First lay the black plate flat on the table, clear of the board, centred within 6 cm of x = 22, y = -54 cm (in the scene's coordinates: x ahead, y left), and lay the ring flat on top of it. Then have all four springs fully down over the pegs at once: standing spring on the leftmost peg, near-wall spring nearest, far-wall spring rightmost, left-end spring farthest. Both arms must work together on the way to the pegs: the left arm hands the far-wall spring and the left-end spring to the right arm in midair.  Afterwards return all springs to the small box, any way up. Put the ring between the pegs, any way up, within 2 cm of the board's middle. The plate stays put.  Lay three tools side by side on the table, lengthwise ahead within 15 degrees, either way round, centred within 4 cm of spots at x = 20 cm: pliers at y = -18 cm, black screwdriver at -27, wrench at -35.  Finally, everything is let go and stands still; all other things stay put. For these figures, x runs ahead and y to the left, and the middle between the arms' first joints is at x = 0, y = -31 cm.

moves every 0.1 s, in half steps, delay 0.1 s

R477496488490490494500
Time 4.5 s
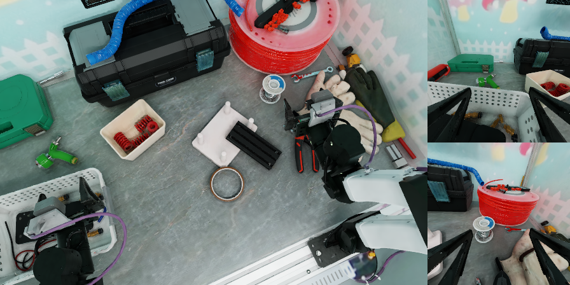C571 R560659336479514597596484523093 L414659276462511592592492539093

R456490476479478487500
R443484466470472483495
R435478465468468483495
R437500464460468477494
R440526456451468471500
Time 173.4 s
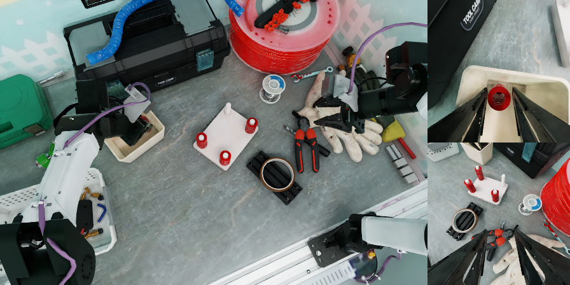C571 R563650318433572516523499597045 L454680325537584540575498434040

L507390499
L528378494
L548370489
L576406483504498502500
L594440480504500500500
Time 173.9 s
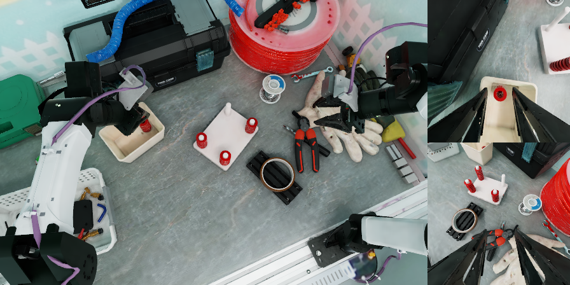C571 R563650318433572516523499597045 L458663327537583541575500434040

L598468482507498499500
L591480489510498497500
L585482498512494496500
L582474505516494498500
L586464507519494497500
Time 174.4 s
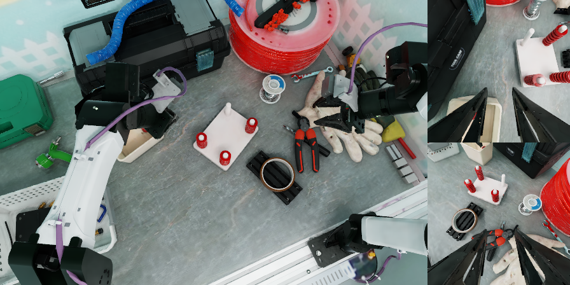C571 R563650318433572516523499597045 L478664323540583539573497431040

L588456508521496496500
L588456506519496495500
L587460510519494495505
L586464511519494495505
L588470517519494495500
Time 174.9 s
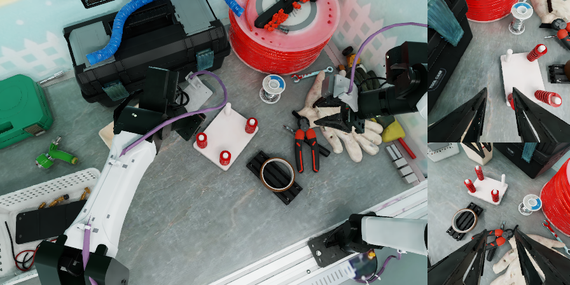C571 R563650318433572516523499597045 L496662323543579543571499430044

L560474516515494495500
L561478514515494495500
L567480516515494495500
L581482518515494495500
L596484518516496493500
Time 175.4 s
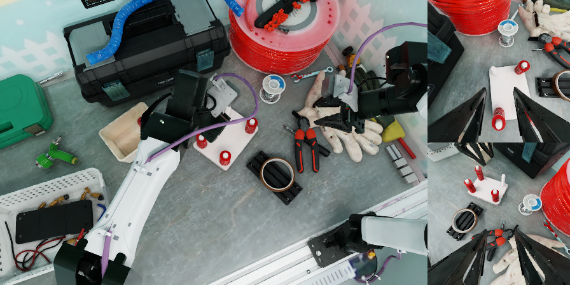C571 R563650318433572516523499597045 L509660323545576547571501430044

L604490514516498493500
L596494513514496493500
L564494518510494496500
L540510518510492496500
L521524517510492497500
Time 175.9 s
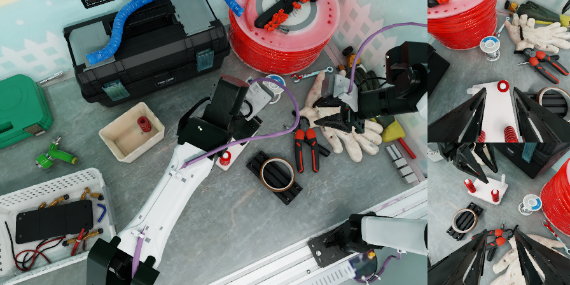C571 R563650318433572516523499597045 L527659322549573548569501428044

L514536512507492499500
L512550507504494500500
L510544506504494502500
L510540506
L509538506501496503500
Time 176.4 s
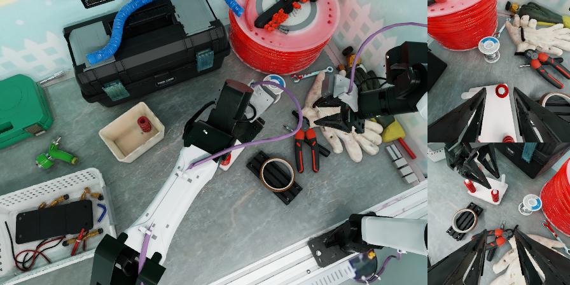C571 R563650318433572516523499597045 L528663323549571550570502429044

L507536505
L506522502500498500500
L506506500501500498500
L506500500
L506500500
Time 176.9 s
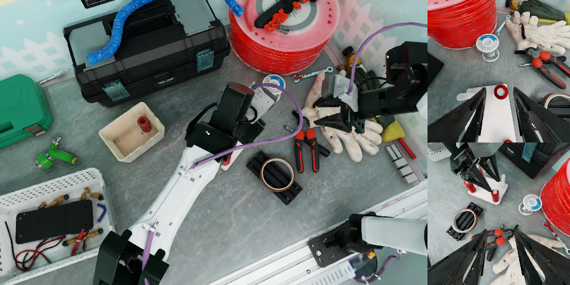C571 R563650318433572516523499597045 L528665323548572550571502429044

L506500500
L506500500
L506500500
L506500500
L506500500
L506500500
L506500500
L506502500
L505504498
L503504497
L502506496
L501506498
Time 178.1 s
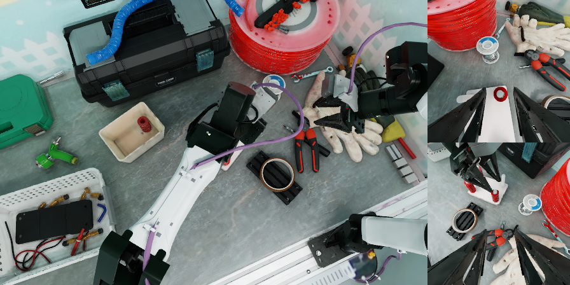C571 R563650318433572516523499597045 L529665323549571551571502429044

L499506497
L502534501497502503500
L502562505493502506500
L500576504491502507500
L499584502487502510500
L498558499491502507500
L499526502
L499504502
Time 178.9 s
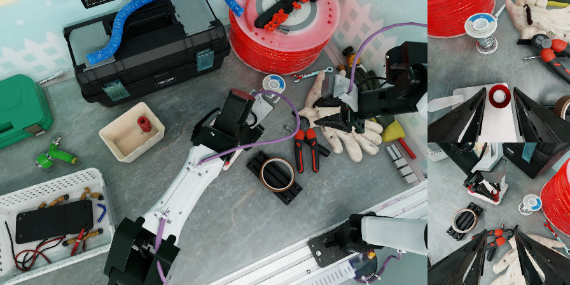C571 R563650318433572516523499597045 L529677323547576546570499429044

L501500503
L498502504
L498506504499502502500
L499508502
L499510502
L499506502
L497500501
L497500501499500502472
L497502501499500502472
L497500501499500502482
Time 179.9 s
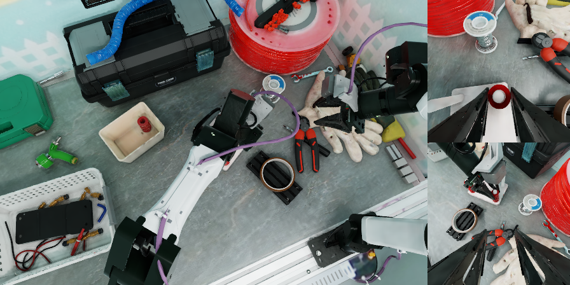C571 R563650318433572516523499597045 L529677323547576546570499429030

L497502501499500502487
L499502502499500502487
L497502501499500502487
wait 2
L491484505
L486468507502498501490
L484460508
L486450507
L487428505
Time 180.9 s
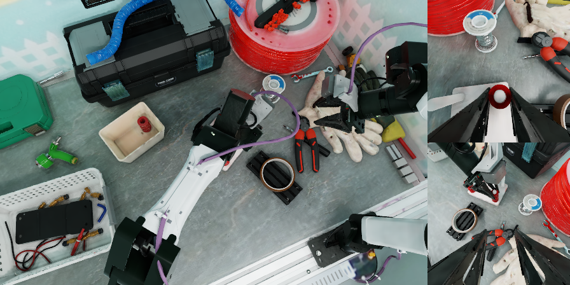C571 R563650318433572516523499597045 L529677322546576545570499429030

L489408506
L489406506502500501490
L489412506500500500490
L491386507511500494490
L492368503520502489490
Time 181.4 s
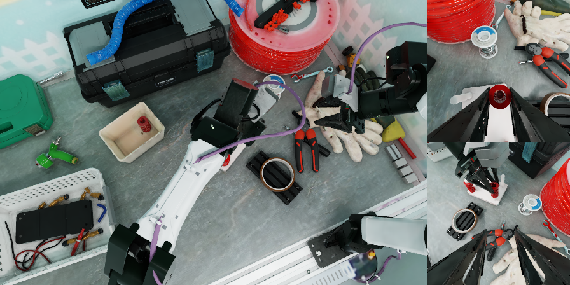C571 R563650318433572516523499597045 L529666323547576545570499429030

L490396503516500492490
L488404502516500493490
L488414502513500495490
L488426502513500495490
L490430504510500496490
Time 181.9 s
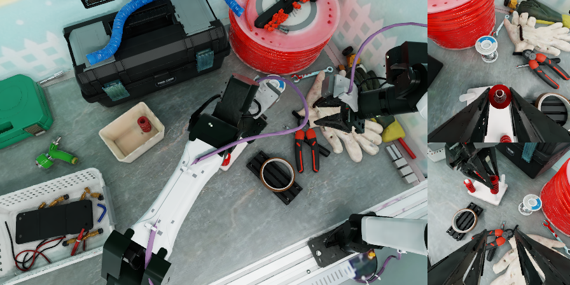C571 R563650318433572516523499597045 L529662323547575546570499429030

L490428504513500495490
L490428504513500495490
L491428507513500495490
L491428507513500495490
L491428507513500495490
L491428507513500495490
L491428507513500495490
L491430507513500495490
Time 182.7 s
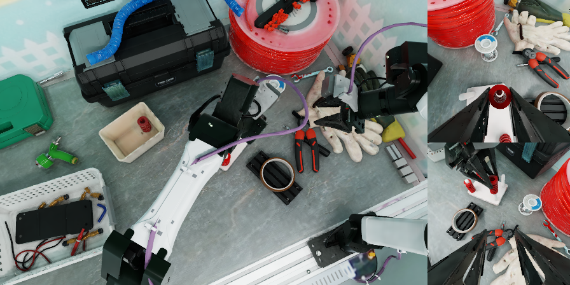C571 R563650318433572516523499597045 L529662322547575545570499429030

L493436508513500495490
L495454507510500496490
L498482506
L500498506
L500504506
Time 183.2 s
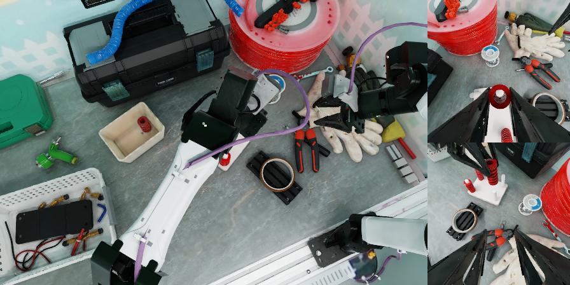C571 R563650318433572516523499597045 L528653323549572549571501429030

L500504506
L500504506
L500504506
L500504506
L500504506
L500504504
L500504504
L500504504
L471494501
L444486499503502499490
L418476495503504499490
L432478496
L434484492504506502490
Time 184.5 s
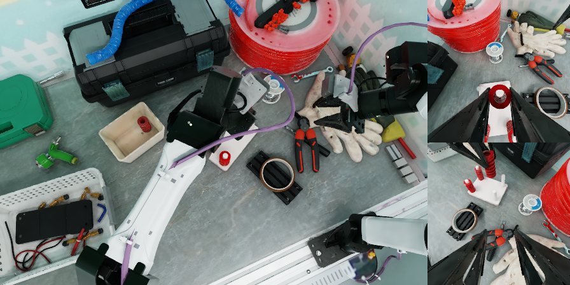C571 R563650318433572516523499597045 L517650323549571550571501430030

L440504482500510504490
L430526471494514509490
L420528474494514509490
L409524480494512509490
L411520479494512509490
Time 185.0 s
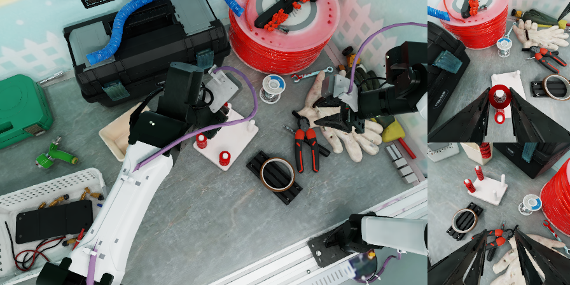C571 R563650318433572516523499597045 L503648322549571550568504427030

L415520474494514509490
L419524467493516508490
L422530464492516510490
L419530465490516509490
L419530465490516509490
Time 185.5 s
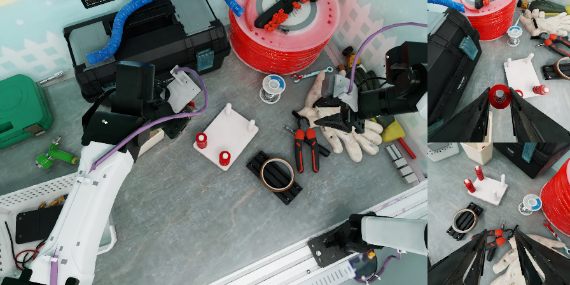C571 R563650318433572516523499597045 L484647322548573550565509425030

L422530464491516507490
L420532468491516507490
L421532472491516507490
L424532475490516504490
L424530475490516504490
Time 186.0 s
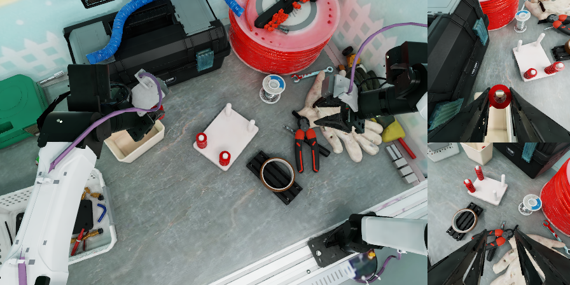C571 R563650318433572516523499597045 L466649320545575548561513422030

L425528478491516505490
L433534479490516503490
L456542480487514501490
L481564484490512498490
L501582487494510498490
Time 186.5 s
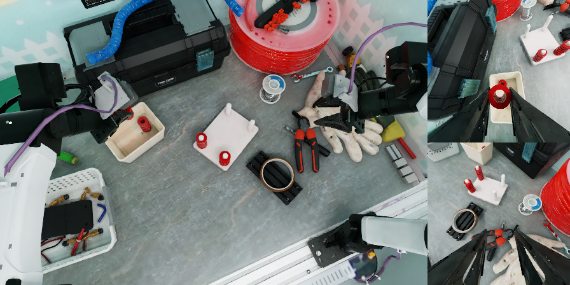C571 R563650318433572516523499597045 L450645319543575550557520421030

L512586487493510495490
L512580487489506495490
L510550497493506495490
L509544499491504494490
L509552493488504493490
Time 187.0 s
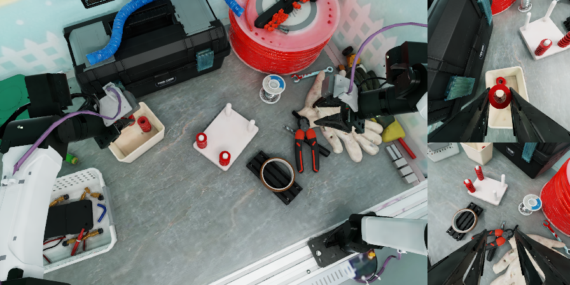C571 R563650318433572516523499597045 L451653318544575549555520419030

L510560491483504493490
L511562489483504493490
L509556489483500495490
L505550487482498497490
L505552487482498497490
L505552487482498497490
L505552487482498497490
L505552487482500497490
L505552487482498497490
L507552488482498497490
L507552488482498497490
L505552487482498497490
L505552487482498497490
L505552487482500497490
L505552487482498497490
L505552487482498497490
L507552488482498497490
L500500500500500500490
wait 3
L501504498
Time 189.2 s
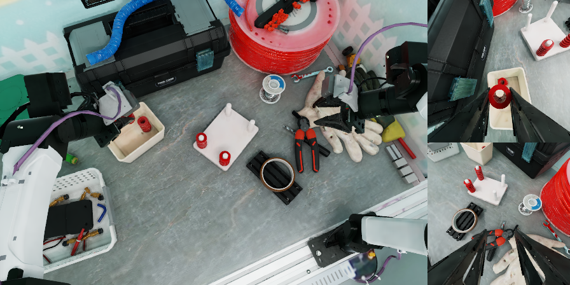C571 R563650318433572516523499597045 L451653319544575550555521419030

L501500498500500500490
L500500500
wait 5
L499530493490498498490
L496560488483496495490
L497564486481496494490
L497594481474496494490
L499622476466494493490
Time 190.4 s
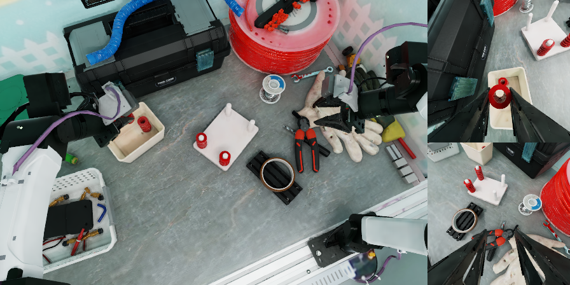C571 R563650318433572516523499597045 L450654319544575550555521419030

L501622477466496493490
L502636479463496491490
L502634479464496492490
L502630479464496492490
L503620477466496493490
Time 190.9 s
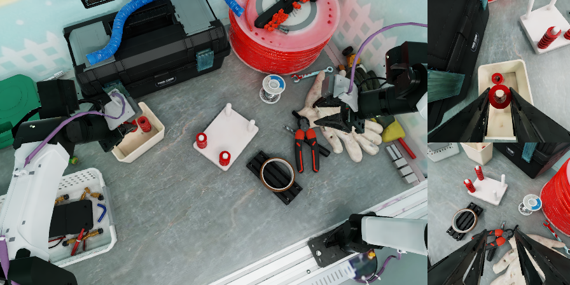C571 R563650318433572516523499597045 L450666318545579542556512418030

L505608478468496493490
L505594478473496493490
L505584478474496494490
L503578477476496495490
L503578477476496495490
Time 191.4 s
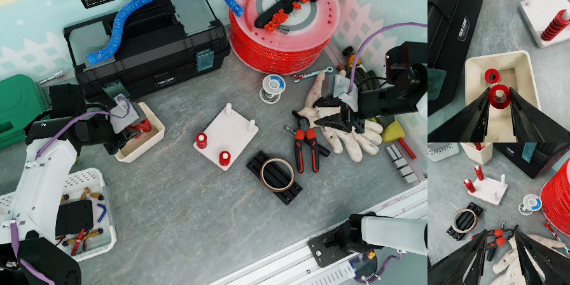C571 R563650318433572516523499597045 L450673317546581538556507417030

L503566482480496496490
L503554486484498496490
L505550487484498496514
L504550484484498496510
L504550484483498495508
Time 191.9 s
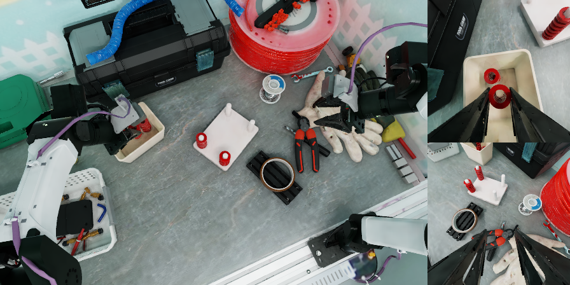C571 R563650318433572516523499597045 L450673318546581538556507417041

L505552483483498495500
L505552483483498495500
L505552483483498495500
L505552483483498495500
L505552483483498495500
L505552483483498495500
L505550483483498495500
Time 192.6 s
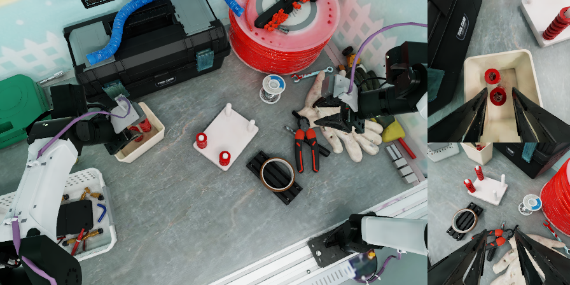C571 R563650318433572516523499597045 L450674318546581537556506417040

L505544483484498496500
L504526484488498497500
L503512486492498499500
L503510486493498497500
L503510486492500499500
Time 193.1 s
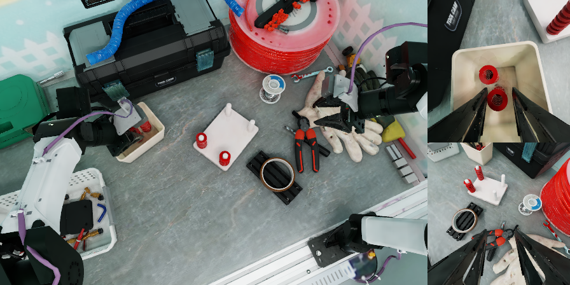C571 R563650318433572516523499597045 L450678317546582535557503418040

L503510486492500499500
L503510486492500499500
L505510489494500498500
L505510489494500498500
L505510489494500498500
L505510489494500498500
L505510489494500498500
L505510489494500498500
L507486488494500498500
L512460486494502498500
L512424487494502500500
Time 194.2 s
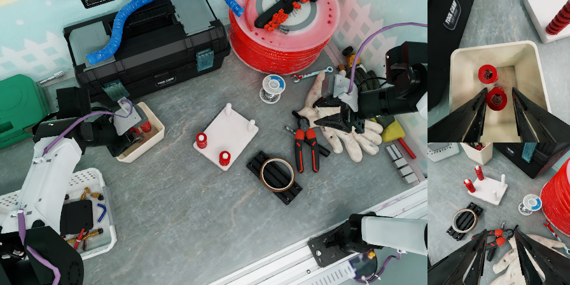C571 R563650318433572516523499597045 L450679316546582533557501418040

L511386494
L535366499500494504500
L560374490496486509500
L589416478493480512500
L603438481496476516500
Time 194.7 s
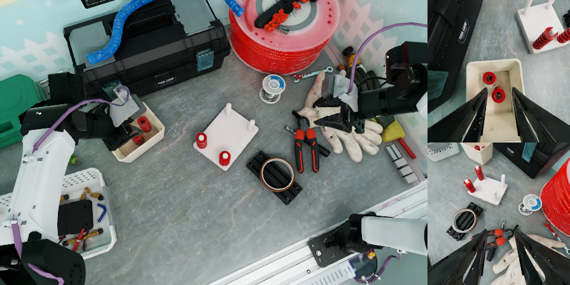C571 R563650318433572516523499597045 L456666315545584530560496420040

L593452490502472516500
L579458498507468516505
L569456511509466515505
L571448516512466513500
L549444518514472512500
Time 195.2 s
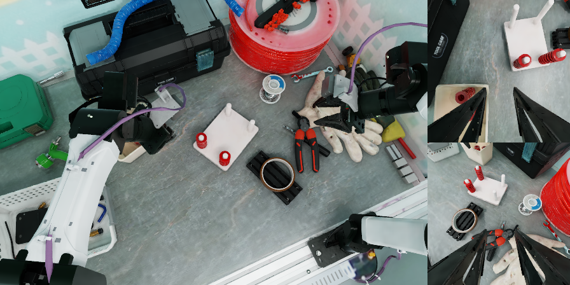C571 R563650318433572516523499597045 L476664312536589529569496428044

L554452511510472513500
L555458507507472514500
L561464503505470515500
L551472501503476514500
L540500501502480512500
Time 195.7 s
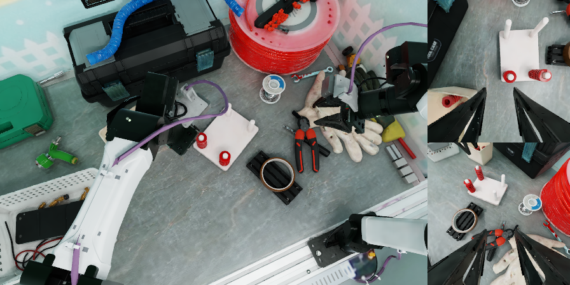C571 R563650318433572516523499597045 L490661311528591532577499436044

L520522508504482510500
L510532513505482509500
L509534515508486507500
L508522516510490508500
L510518517508494507500
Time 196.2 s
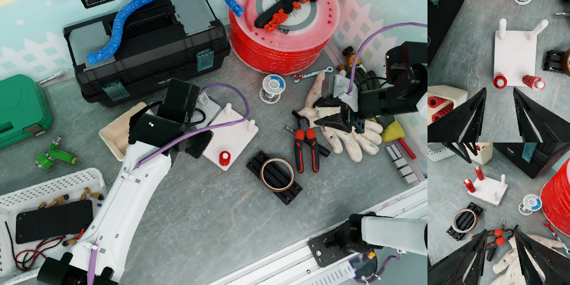C571 R563650318433572516523499597045 L493666310523592532582499442044

L507516516508496507500
L503518514505496509500
L503502510507500505500
L506488507506502502500
L506486507506502502500
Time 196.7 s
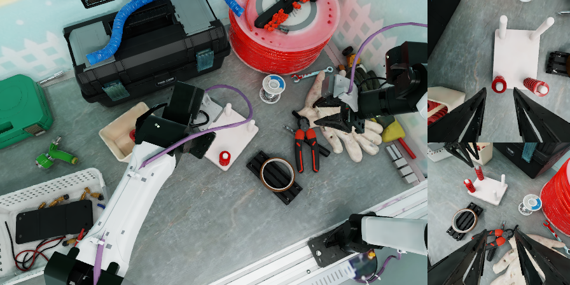C571 R563650318433572516523499597045 L494668310523592532582500443044

L506486507506502502500
L506486507506502502500
L506486507506502502500
L506486507506502502500
L506486507506502502500
L506486507506502502500
L504488506506502502500
L500494504
L497498503
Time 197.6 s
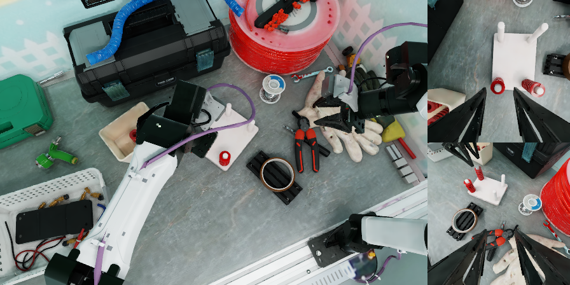C571 R563650318433572516523499597045 L495666311523591534582500442044

L494498504
L494498504
L494498504
L494498504
L494498504
L494498504
L494498504
L494498504
L497498503
L497498503
hold
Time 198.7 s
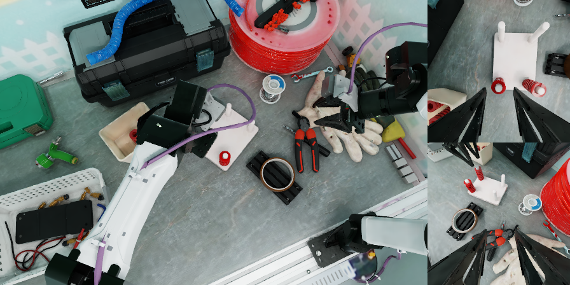C571 R563650318433572516523499597045 L494666311522591534582502442044

hold
L493526508496498500500
L484556513490496503500
L487566512488496504500
L489572506486496503500
L488548504490496503500
L490522504
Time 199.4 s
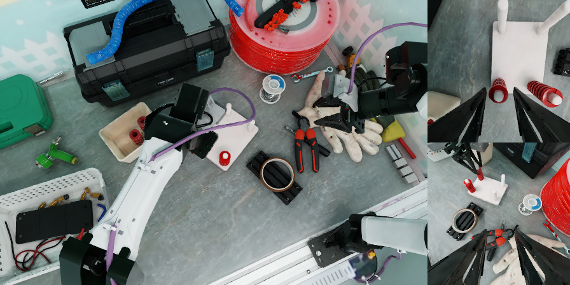C571 R563650318433572516523499597045 L494676311520594528582500442044

L489510506
L489510506498496499500
L489512506
L489514506
L490516504496498500500
L490520504
L490514503
L491508496
L490504498498498499472
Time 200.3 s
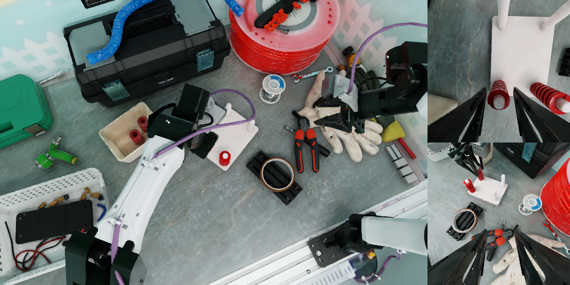C571 R563650318433572516523499597045 L495677312520594527581500442044

L490504498498498499472
L490506498498498499482
L491506496498498499487
L491506496498498499487
L491506496498498499487
L491506496
L490506498
L488490497
L484474498
L484464498
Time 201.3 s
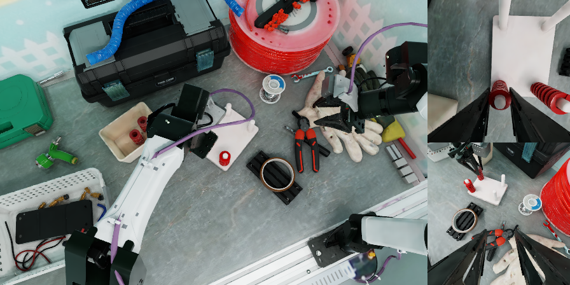C571 R563650318433572516523499597045 L494677312520594527582500442030

L483456495
L486436497
L489422495
L491418496
L493424497498498499490
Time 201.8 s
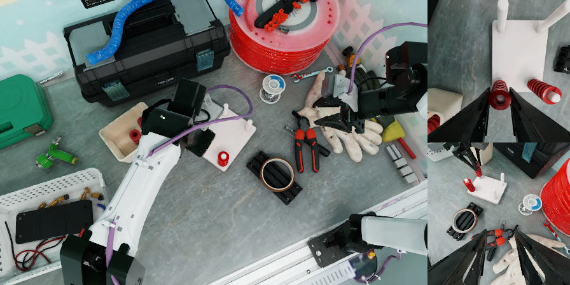C571 R563650318433572516523499597045 L493670311519595526582499442030

L491396494508498497490
L493366495517498494490
L494402493515498495490
L497428492512498496490
L499446497510498496490
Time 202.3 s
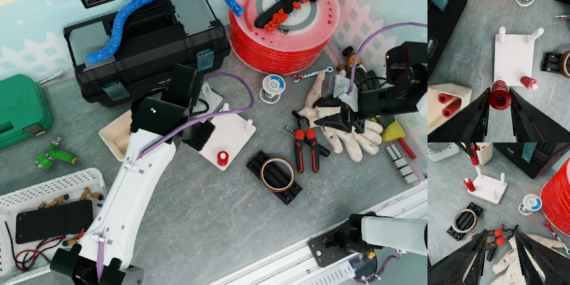C571 R563650318433572516523499597045 L492659311520594529582500443030

L500458500508498497490
L500462500508498497490
L500462500508498497490
L500462500508498497490
L500462500508498497490
L500462500508498497490
L500462500508498497490
L500462500508498497490
L500462500508498497490
L500464500508498497490
L500470500506500496490
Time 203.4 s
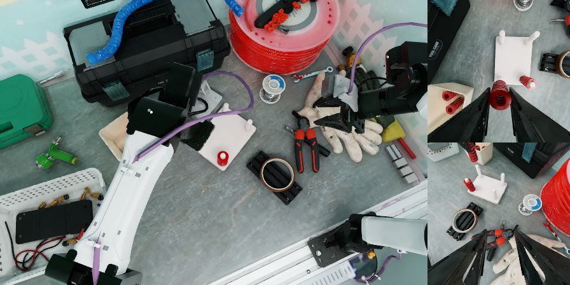C571 R563650318433572516523499597045 L492656311521593531582501443030

L500482500
L501496503
L501504503
L501504503
L501504503
L501504503
L501504503
L501504503
L501504503
L501504503
L501504503
L474492500500502500490
L446482495499504502490
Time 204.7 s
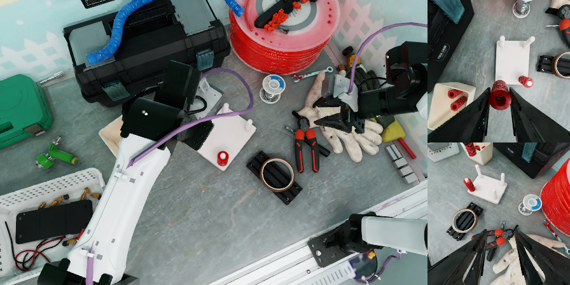C571 R563650318433572516523499597045 L492653311522592533582501443030

L421472492498508504490
L433470490499508502490
L433476485498516506490
L438488481497522507490
L428498479496526509490
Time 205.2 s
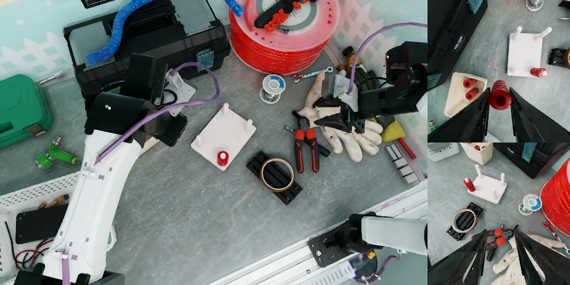C571 R563650318433572516523499597045 L477650312520593532581503442030

L441502480496522509490
L435506484496522509490
L435514484494524510490
L426520485493526512490
L443520487493522508490
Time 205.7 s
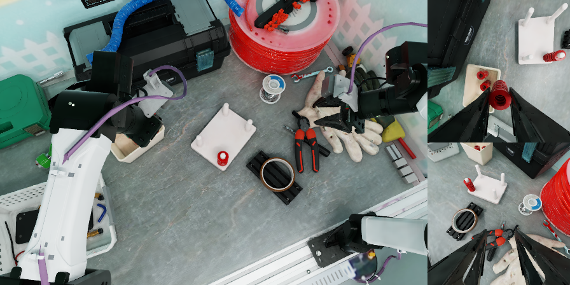C571 R563650318433572516523499597045 L463650311517594530576507435030

L437516490494522509490
L437514490494524509490
L432514492494526510490
L443518492494522509490
L458544496497518507490
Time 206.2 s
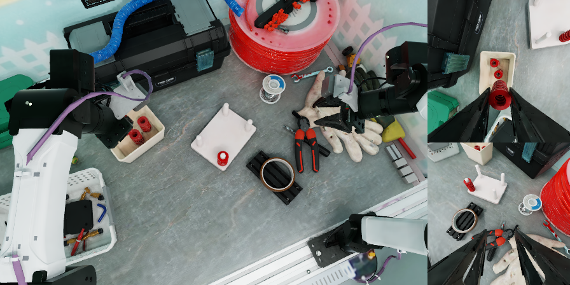C571 R563650318433572516523499597045 L447646311513594531570514430030

L480572496498518506490
L493576497498514504490
L497558501499512502490
L497528512504508502490
L500520511503506499490
